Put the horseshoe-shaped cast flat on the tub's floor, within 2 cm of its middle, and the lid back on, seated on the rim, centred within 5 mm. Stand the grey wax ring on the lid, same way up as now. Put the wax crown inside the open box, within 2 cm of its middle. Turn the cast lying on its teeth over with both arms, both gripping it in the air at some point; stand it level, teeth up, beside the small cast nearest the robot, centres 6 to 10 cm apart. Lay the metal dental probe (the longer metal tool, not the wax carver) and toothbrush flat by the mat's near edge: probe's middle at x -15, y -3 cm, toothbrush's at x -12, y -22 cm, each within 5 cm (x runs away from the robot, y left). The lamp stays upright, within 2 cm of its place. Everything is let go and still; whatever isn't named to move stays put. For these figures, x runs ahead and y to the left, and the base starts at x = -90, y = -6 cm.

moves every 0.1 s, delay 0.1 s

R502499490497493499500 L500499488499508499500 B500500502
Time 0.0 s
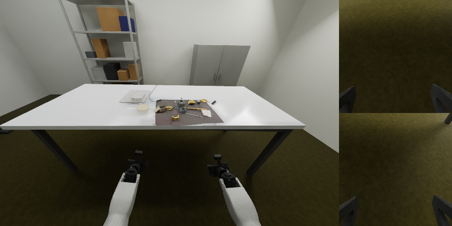C534 R590693360507563577599487502089e583659209 L449691367495561579599514496090e451659214 E500533

R503497481494486498500 L502500476498516499500
R513495475493484496500 L494501467497518500500
R517494476494484495500 L491503466497517501500
R511494477494483496500 L496502467497518500500
R507496476493482497500 L497500468497519500500
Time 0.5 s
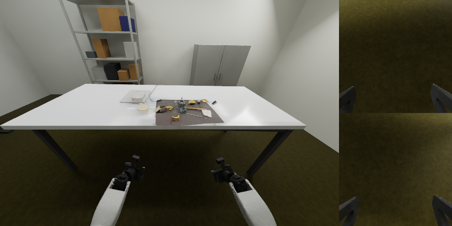C534 R591692350491571570595486527089e602655204 L450690355517563576595510470090e434655206 E500533

R508496475493482497500 L496500468497519500500
R511495475493482496500 L496501468497518500500
R510494474493482496500 L497502467497518500500
R509495474493482496500 L497501467497519499500
R509495474494482496500 L496501467497519500500
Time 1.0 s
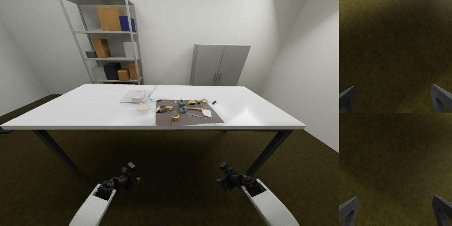C534 R593691337475580555582488556089e626644201 L449688340542565564580507441090e413645198 E500533

R509495475494482496500 L496501467497518500500
R508495476493482496500 L497501467497518500500
R508494478494483497500 L497501468496518499500
R506494488497490498500 L496501480497511500500
R505495490497492498500 L496502484498509500500
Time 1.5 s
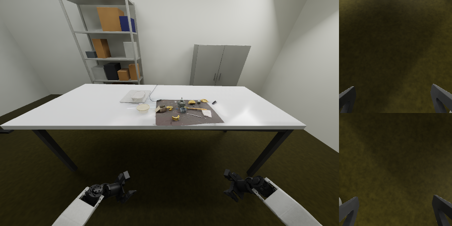C534 R596691325465587535562493578089e645630202 L449687325560566545558503418090e397634195 E500533

R501496488496490499500 L500502481498510499500
R501497486496489499500 L499502479498510500500
R505495495499493498500 L497503485498507501500
R504494496499494499500 L499503492498504500500
R501495494499494499500 L500502497
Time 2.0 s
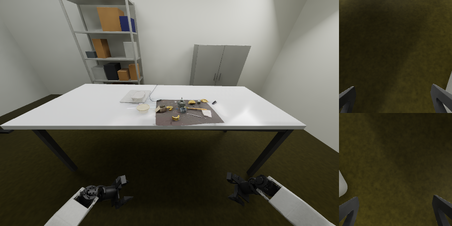C534 R598690319462589525550498586089e652622204 L448687319566567536547501411090e391629195 E500533

R501497493498494499500 L502502498
R501497494499494499500 L501503497
R501496495499494499500 L501503497
R502496495499495499500 L500502499
R500496497499496500500
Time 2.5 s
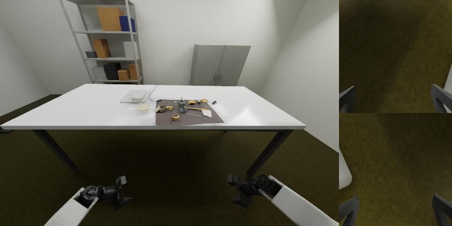C534 R598690315461591518542500591089e656618205 L448687318566567534546500411090e391629195 E500533

R500497499
R499498501
R499498501
R499498501
R499498502
R499498501
hold
